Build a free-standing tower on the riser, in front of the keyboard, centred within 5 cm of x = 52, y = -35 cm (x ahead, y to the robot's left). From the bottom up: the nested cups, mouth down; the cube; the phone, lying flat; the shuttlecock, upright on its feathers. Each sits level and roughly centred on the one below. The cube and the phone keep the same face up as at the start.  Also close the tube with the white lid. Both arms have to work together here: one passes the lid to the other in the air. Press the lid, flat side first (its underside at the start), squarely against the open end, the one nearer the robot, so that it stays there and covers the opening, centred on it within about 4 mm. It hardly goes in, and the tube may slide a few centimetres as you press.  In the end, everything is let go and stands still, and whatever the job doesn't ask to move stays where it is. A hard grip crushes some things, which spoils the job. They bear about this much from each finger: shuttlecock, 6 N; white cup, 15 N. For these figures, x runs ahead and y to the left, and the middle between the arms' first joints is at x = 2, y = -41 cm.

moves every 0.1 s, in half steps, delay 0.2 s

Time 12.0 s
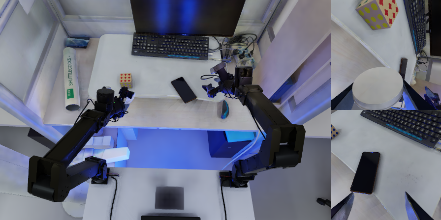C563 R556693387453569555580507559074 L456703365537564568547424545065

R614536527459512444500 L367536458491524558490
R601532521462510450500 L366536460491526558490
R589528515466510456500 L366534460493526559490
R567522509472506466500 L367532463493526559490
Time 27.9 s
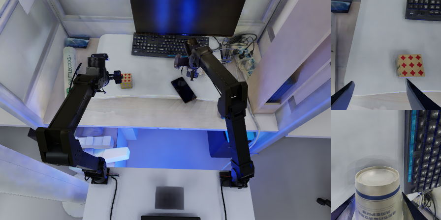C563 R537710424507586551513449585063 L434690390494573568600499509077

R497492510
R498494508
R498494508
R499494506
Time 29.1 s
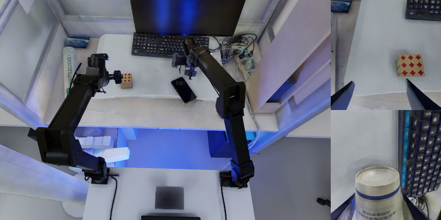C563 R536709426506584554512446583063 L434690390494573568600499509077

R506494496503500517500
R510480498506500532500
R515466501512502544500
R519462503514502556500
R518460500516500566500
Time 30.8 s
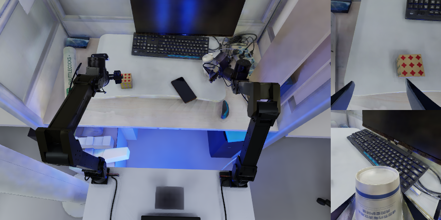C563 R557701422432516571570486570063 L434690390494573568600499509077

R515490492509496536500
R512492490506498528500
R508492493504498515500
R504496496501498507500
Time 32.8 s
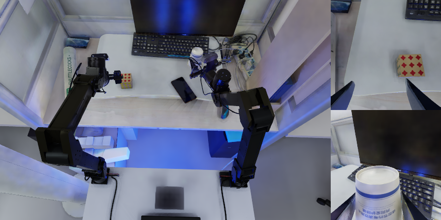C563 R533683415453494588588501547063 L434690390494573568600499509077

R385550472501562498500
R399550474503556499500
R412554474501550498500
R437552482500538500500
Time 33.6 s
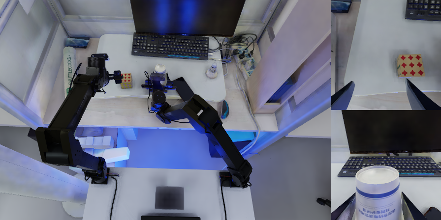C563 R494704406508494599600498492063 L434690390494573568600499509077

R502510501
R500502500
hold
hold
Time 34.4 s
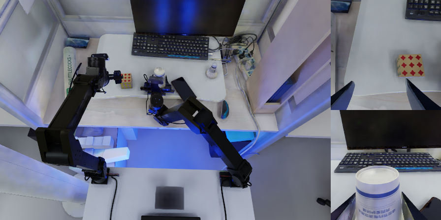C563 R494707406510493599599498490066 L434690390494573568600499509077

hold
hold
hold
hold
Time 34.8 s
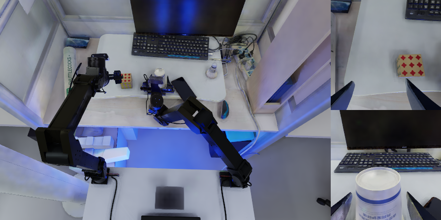C563 R494707406510493599599498490079 L434690390494573568600499509077

R499492488 L513508506
R498482477 L526518511
R502470461496498500500 L543532517
R505458453495494502500 L550540520
R520460454483488498508 L555540525500500500500
R533470456473482496508 L555540525
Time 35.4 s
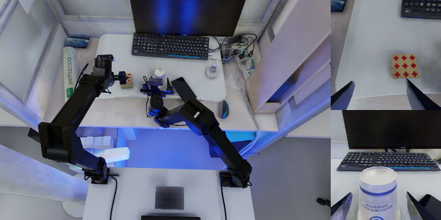C563 R495703400509495600600497491079 L442695392495574567600500507077

R550482467461474494505 L546534520
R559496476451468491500 L536524518
R570508481443464489500 L516512512
R575514479439462488500 L505504507
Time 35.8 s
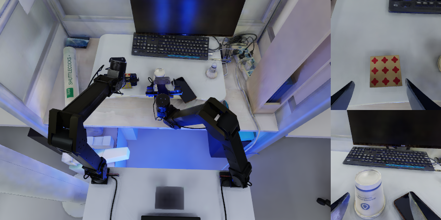C563 R503697393494516599599493507087 L451702395496574567600500507077

R575518475437460487500 L499496506
R572520471437460487500 L500498504
R566520470442462487500 L500498504
R556514472448466488500 L498498504
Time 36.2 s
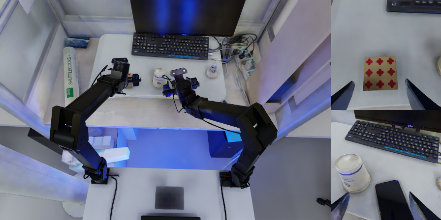C563 R519697390477551583595494531087 L452703396495574567600500507077

R542512474460472491500
R531508478470478494500
R515506483482486496500
R505502489492494498500
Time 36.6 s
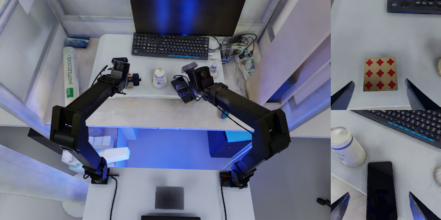C563 R528698387467571562588499547087 L452702396495574567600500508077

R499502493
hold
hold
hold
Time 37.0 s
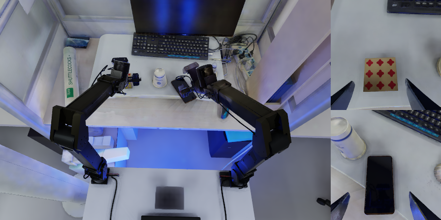C563 R529698386467573560587499548087 L452702396495574567600500508077

hold
hold
hold
hold
L501506503
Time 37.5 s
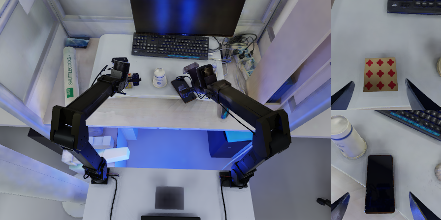C563 R529698386467574559587500549087 L452702396495574567600500508077

L500512504
L498520508
L499526511
L499536511
L500540513
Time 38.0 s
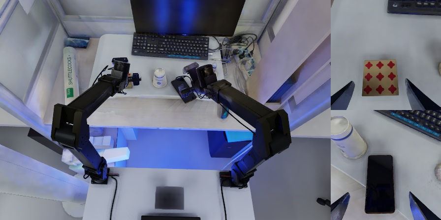C563 R529698386467574559587500549087 L451705398494573568600500509077

L501536512
L504530511
L504522506
L503518504
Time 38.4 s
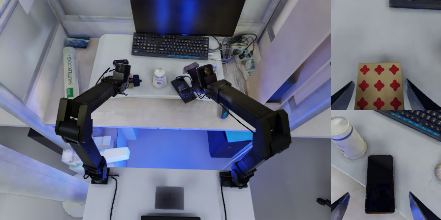C563 R529698386467573559587500549087 L451711401493573568600500510077

L504512502
L503508499
L504506497
L504504496
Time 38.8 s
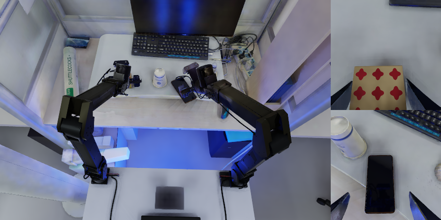C563 R529698386467573559587500549087 L451713401494573568600500510077

L504504496
L504504496
L504502497
hold
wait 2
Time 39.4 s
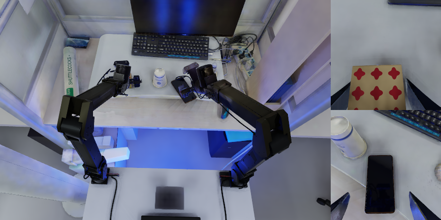C563 R529698386467573559587500549087 L451713401494573568600500508077

L501500498500502500464
L501500498500502500464
L500500500502500501477
L499498502502500501487
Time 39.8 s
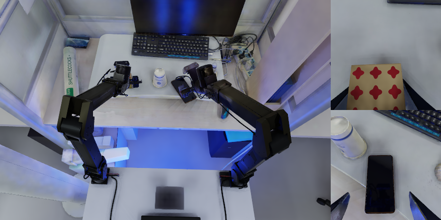C563 R529698386467573559587500549087 L451714401495574567600500508060

L499498502502500501487
L499498502500500500487
L502486501500502500490
L504474502500504500490
L514458503502516501490
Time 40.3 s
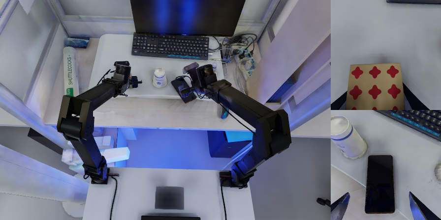C563 R529698386467573559587500549087 L451714401495574567600500507056

L526448506503526499490
L539442506501540498490
L548438506501550498490
L558440504500560500490
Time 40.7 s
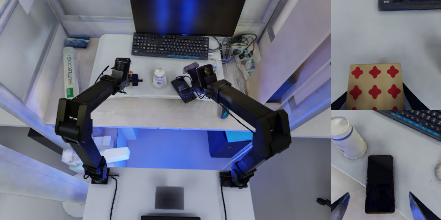C563 R529698386467573559587500549087 L455706402505574567600500493056

L564442503500566500490
L566446502500570500490
L564454501497570501490
L559460498497564501490
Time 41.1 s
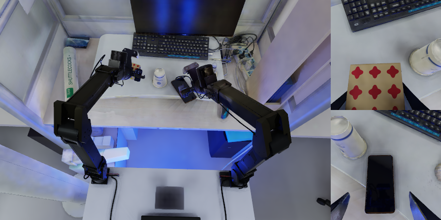C563 R529698386467573559587500549087 L466694404530573561590499456056

L552464494498556499490
L541474494498544499490
L531480495496534498490
L518490495496520498490
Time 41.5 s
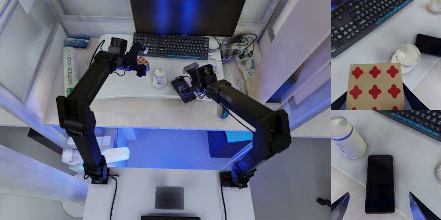C563 R529698386467573559587500549087 L475687404549574547570499429056

L510496494497510496490
L506498496
L505498498
L505498498
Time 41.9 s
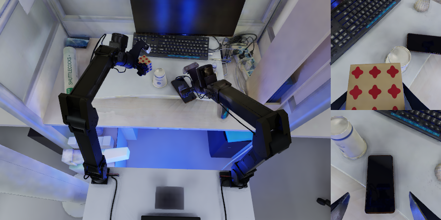C563 R529698386467573559587500549087 L477686404552574542564499424056

L505498498
L504498500
hold
hold
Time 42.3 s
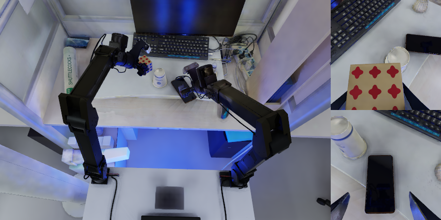C563 R529698386467573559587500549087 L477686404553574542564498423056

hold
hold
L513500502
L526502502
L547504503
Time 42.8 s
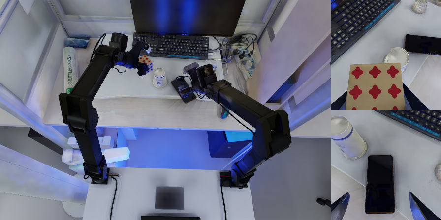C563 R529698386467573559587500549087 L478686404553574542563497423056

L558504509
L561508512
L559512511
L546516511
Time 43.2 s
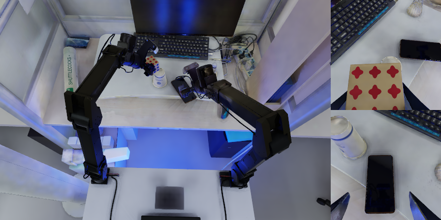C563 R529698386467573559587500549087 L488687404554574540562497421056

L533516510
L515514510504496502490
L505512507
L500512504
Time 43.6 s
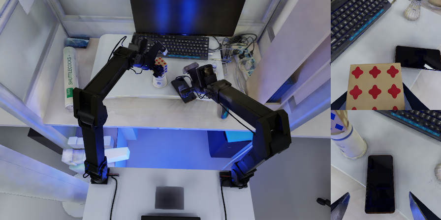C563 R529698386467573559587500549087 L496690405554574540562497422056

L500510504
L500504504
L500504504
L498504504
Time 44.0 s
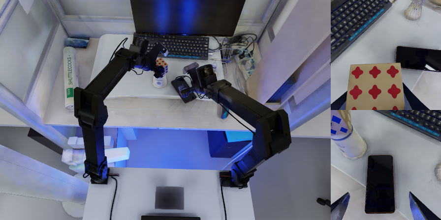C563 R529698386467573559587500549087 L496691405554574541562498422056

L498504504
hold
hold
hold
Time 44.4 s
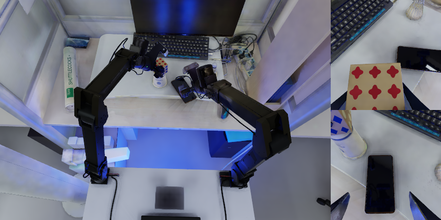C563 R529698386467573559587500549087 L495692406553574542563498422056

hold
hold
L500500500500500500523
L500500500500500500523
L501500498500500500517
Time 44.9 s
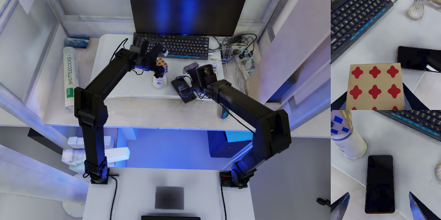C563 R529698386467573559587500549087 L495692406553574542563499423060

hold
hold
hold
hold
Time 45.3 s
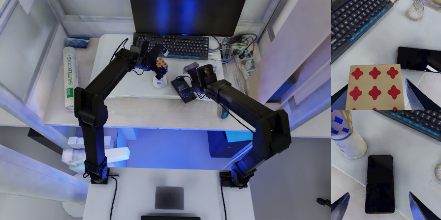C563 R529698386467573559587500549087 L496692406553574542563499422077

R494518508 L492490494
R487534518 L486482488
R482550527 L474464480
R481556529 L466450474
R481552529502498501500 L452436465501500498500
R480548526 L445428457
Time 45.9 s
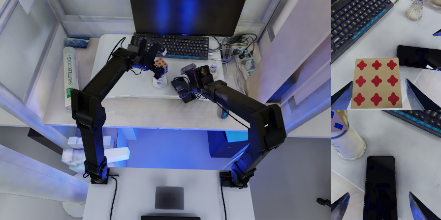C563 R527706390467574559587500549087 L492687403552574543564499423077

R488530516 L433434451503500495500
R494512508 L424448447504500493500
R497500505 L413472441506502492500
L408490439507502490500
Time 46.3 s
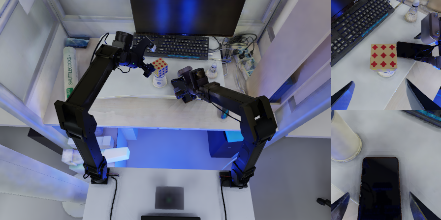C563 R525712392467574559587500550087 L481675396553572545565499424077

L414506444507502490500
L423512453510502489500
L443512463511504492500
L458508472508504493500
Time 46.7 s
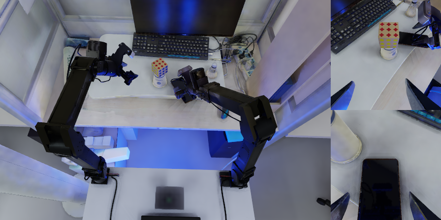C563 R524712393466573559587500550087 L462675384557567549567497426077

L482500487507504495500
L496498496504504497500
L503496499
hold
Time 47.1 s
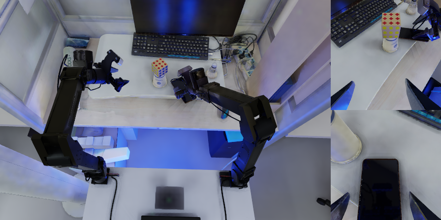C563 R524712393466573559587500550087 L456676381558564551567498426077

hold
hold
hold
hold
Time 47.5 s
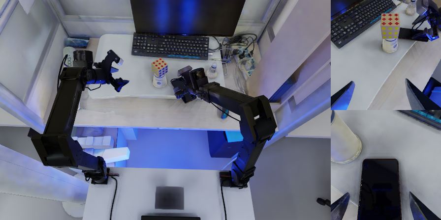C563 R524712393466573559587500550087 L456676381559563550566498425077

hold
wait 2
R501508498
R501516498
R502528496
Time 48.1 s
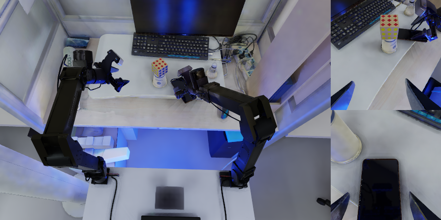C563 R524712393466573559587500550087 L456675381559563550566498425077

R503534495
R502530496
R501524498
R501514498
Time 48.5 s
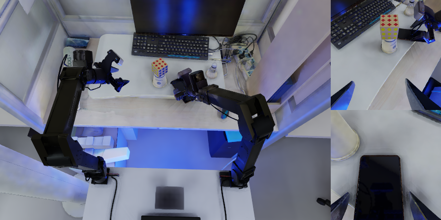C563 R524717393466573559587500550087 L456675381559563550566498425077

R501508498
R501504498
R502504496
R502504496
